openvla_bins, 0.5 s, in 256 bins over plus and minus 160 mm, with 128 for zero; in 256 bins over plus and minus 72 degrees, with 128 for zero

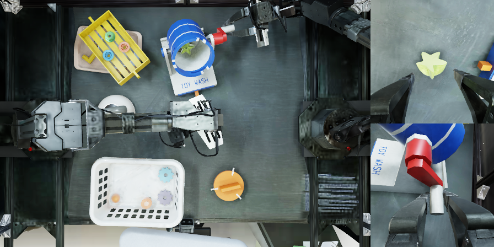R 125 -279 755, -86 12 49, -25 -95 -20, 17. L 66 -6 811, -1 1 100, -40 -92 1, 56. Camera 870, 1 -1 -100

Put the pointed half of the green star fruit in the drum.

128 128 128 128 128 128 0 127 128 148 128 128 128 247
